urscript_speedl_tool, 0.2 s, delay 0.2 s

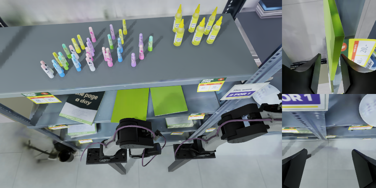R 548 708 305, -3 56 83, 100 -3 5, 87. L -45 914 343, -1 13 99, 0 99 -13, 37. Camera 931, -1 87 50, 100 1 0

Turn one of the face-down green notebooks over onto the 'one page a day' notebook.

speedl(in_tool([0.000, 0.000, 0.000, 0.00, 0.00, 0.00]), a=5) # right
rq_move(0) # right
speedl(in_tool([0.000, 0.000, -0.001, 0.00, 0.01, 0.02]), a=5) # left
rq_move(144) # left
